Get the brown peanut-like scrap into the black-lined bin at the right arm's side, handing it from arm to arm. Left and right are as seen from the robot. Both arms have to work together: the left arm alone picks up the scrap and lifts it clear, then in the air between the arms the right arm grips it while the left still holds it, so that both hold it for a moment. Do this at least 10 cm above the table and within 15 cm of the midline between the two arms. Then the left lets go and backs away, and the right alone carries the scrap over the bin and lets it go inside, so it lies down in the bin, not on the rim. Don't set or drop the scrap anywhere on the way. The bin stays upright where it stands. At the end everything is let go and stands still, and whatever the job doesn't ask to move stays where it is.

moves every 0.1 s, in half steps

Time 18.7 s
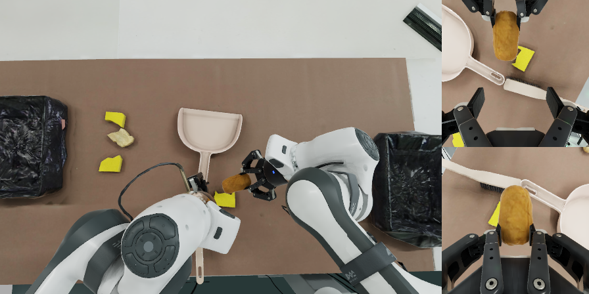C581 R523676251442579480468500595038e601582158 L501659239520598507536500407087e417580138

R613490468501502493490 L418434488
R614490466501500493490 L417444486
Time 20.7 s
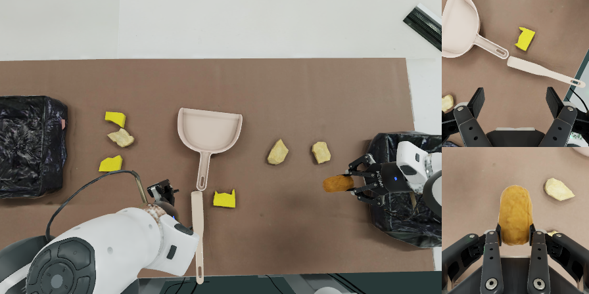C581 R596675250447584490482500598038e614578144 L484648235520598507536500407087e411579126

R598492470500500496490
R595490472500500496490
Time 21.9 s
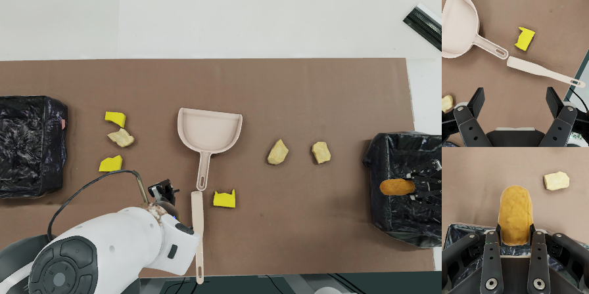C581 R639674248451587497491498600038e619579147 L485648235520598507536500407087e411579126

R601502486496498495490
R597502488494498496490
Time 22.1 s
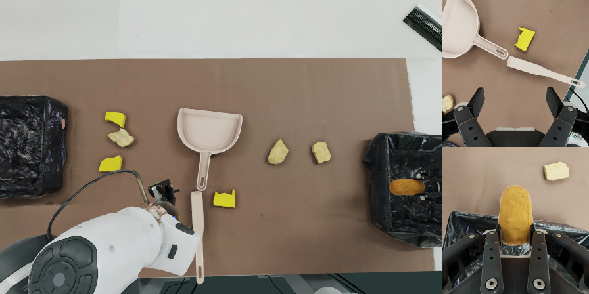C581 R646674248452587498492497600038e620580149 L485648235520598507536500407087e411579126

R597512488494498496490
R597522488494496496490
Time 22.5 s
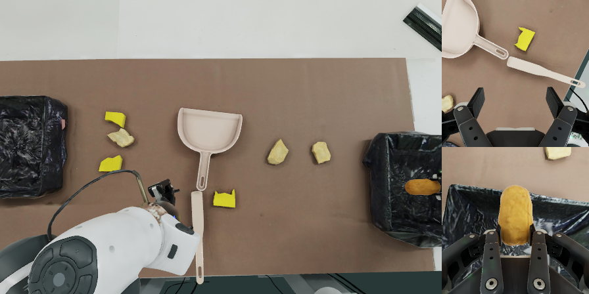C581 R659677248453588499494498600038e623581156 L485648235520598507536500407087e411579126

R577556486493494499490
R567562488494494501490
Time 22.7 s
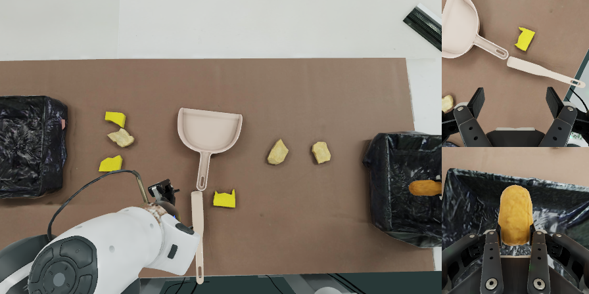C581 R665682247454589498493499600038e624583160 L485648235520598507536500407087e411579126

R551572493496496502490
R538574497
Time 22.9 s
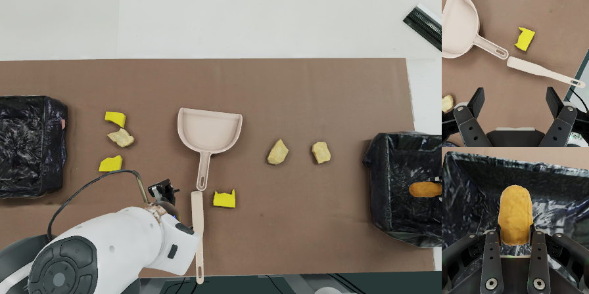C581 R669687245454589495492501600038e626584164 L485648235520598507536500407087e411579126

R525568502
R518556505
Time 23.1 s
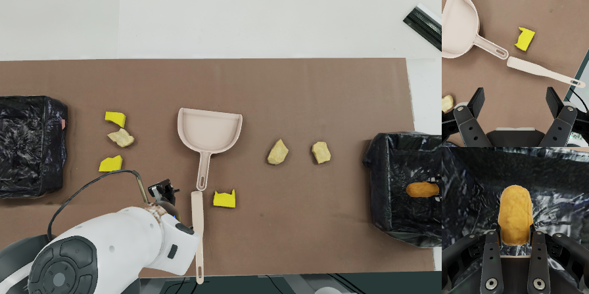C581 R671693245454589495491502600038e627586167 L485648235520598507536500407087e411579126

R511546504
R504536505
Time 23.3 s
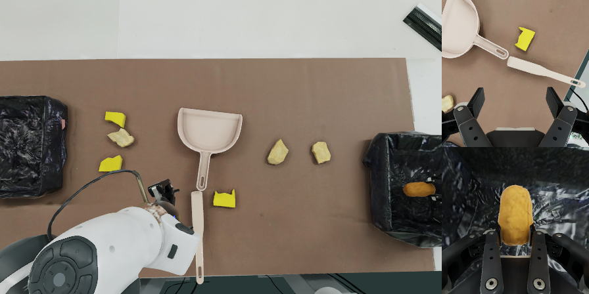C581 R672697246454589494491502600038e628587169 L485648235519598507536500407087e411579126

R502528504
R499524503
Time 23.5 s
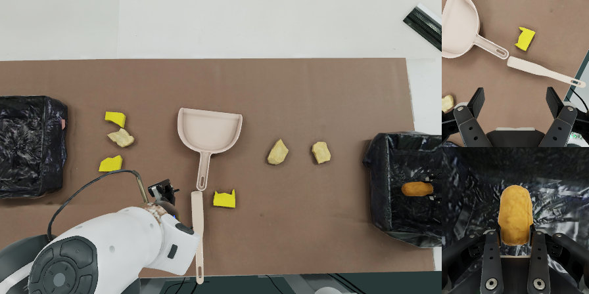C581 R673699246454589494491502600038e628588170 L485648235519598507536500407087e411579126

R498522501
R496520502
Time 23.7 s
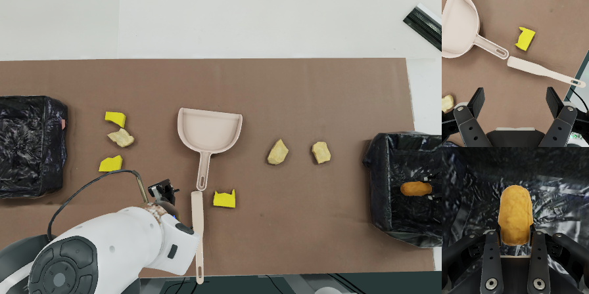C581 R673700246454589494491502600038e628588171 L485648235519598507536500407087e411579126

R496520500
R496520500
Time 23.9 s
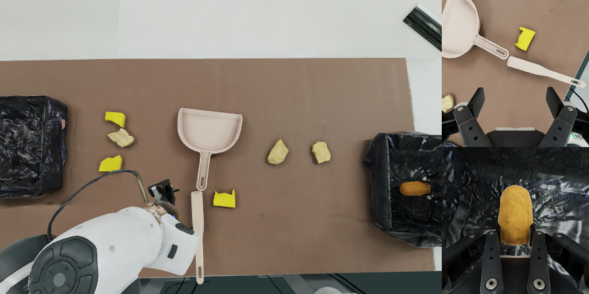C581 R673701246454589494491502600038e628589172 L485648235519598507536500407087e411579126

R493518499
R493512499
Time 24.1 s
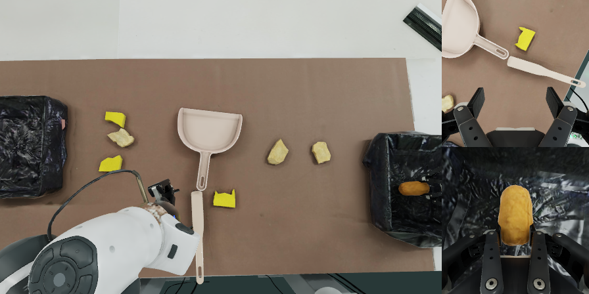C581 R673703246454589494491502600038e629589173 L485648235519598507536500407087e411579126

R493508499
R493504499
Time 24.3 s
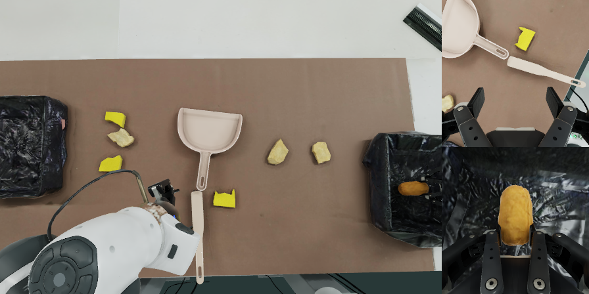C581 R673703246454589494491502600038e629589173 L485648235519598507536500407087e411579126

R493502499
R493502499
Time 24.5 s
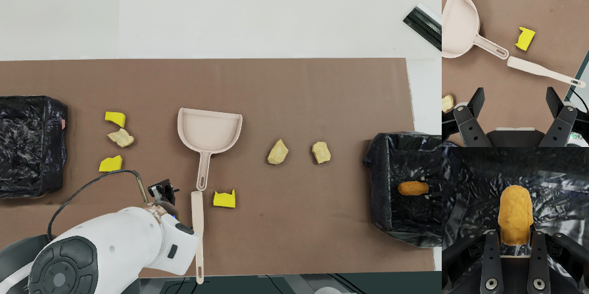C581 R673704246454589494491502600038e629589173 L485648235519598507536500407087e411579126

R492502497
R494500496
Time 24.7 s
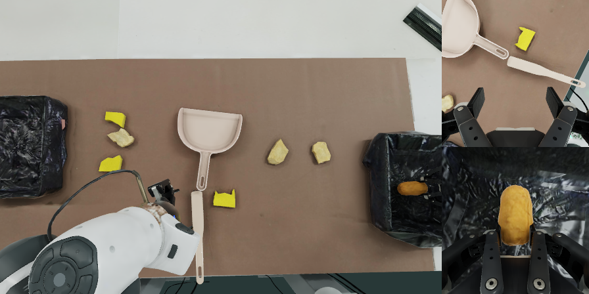C581 R673704246453588495491501600038e629589173 L485648235519598507536500407087e411579126

R495496498
R495494498
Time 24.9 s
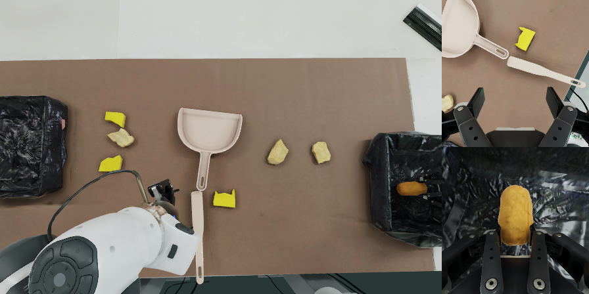C581 R673704246453588495491501600037e629589173 L485648235519598507536500407087e411579126

R496492500
R497494499
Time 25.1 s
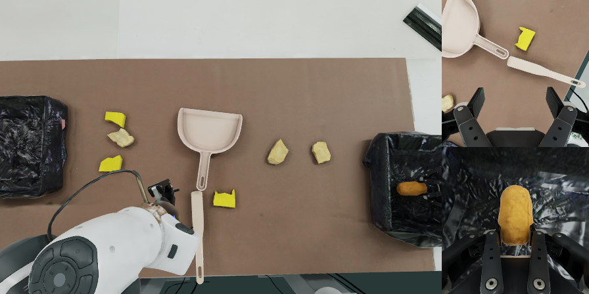C581 R672704246453588496491500600037e629589172 L485648235519598507536500407087e411579126

R497494499
hold
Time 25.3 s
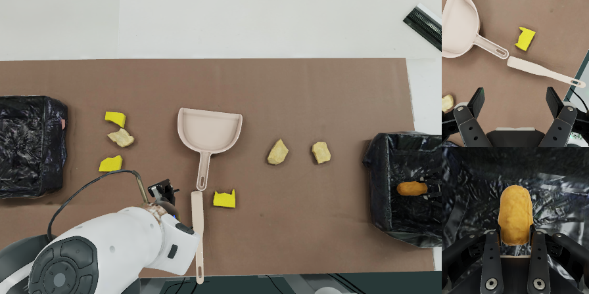C581 R672704246453588496491500600037e629589172 L485648235519598507536500407087e411579126

hold
hold
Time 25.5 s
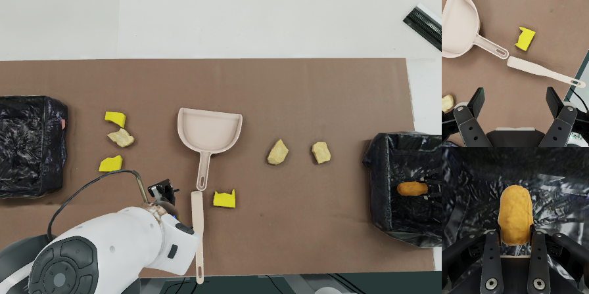C581 R672703246453588496491500600037e629588172 L485648235519598507536500407087e411579126

hold
hold
R502502499497500499540
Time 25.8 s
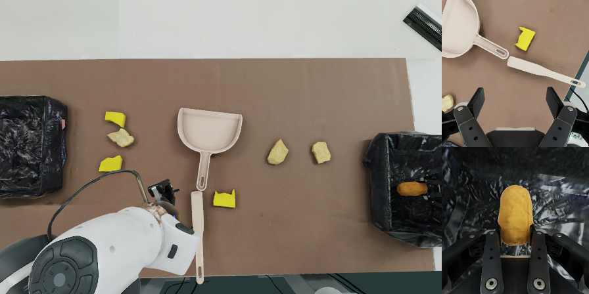C581 R672703246453588496491500600037e629588172 L485648235519598507536500407087e411579126

R502502499497500499540
R502502499497500499540
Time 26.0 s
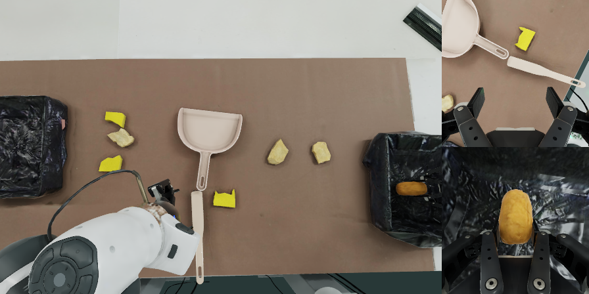C581 R672703246453588496491500600051e629588172 L485648235519598507536500407087e411579126

R502502499497500499540
R502502499497500499530
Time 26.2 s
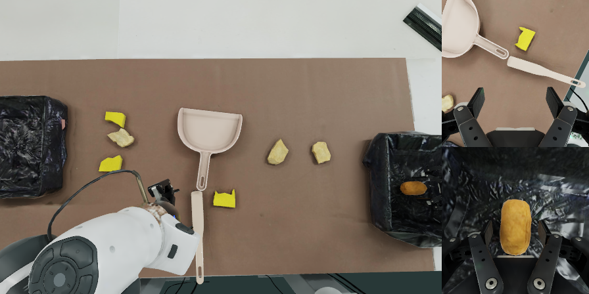C581 R672703246453588496491500600075e629588172 L485648235519598507536500407087e411579126

R502502499497500499519
R502502499497500499506
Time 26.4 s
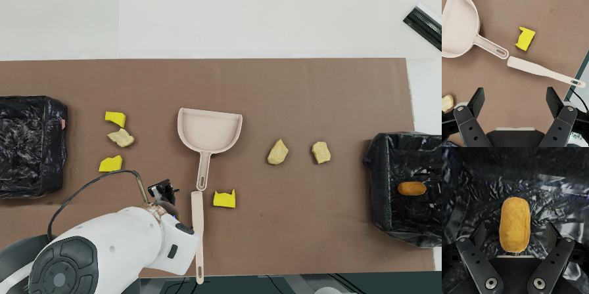C581 R672703246453588496491500600087e629588172 L485648235519598507536500407087e411579126

hold
hold
hold
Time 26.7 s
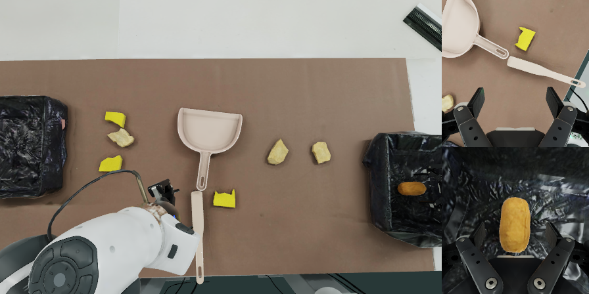C581 R672703246453588496491500600088e629588172 L485648235519598507536500407087e411579126

hold
hold
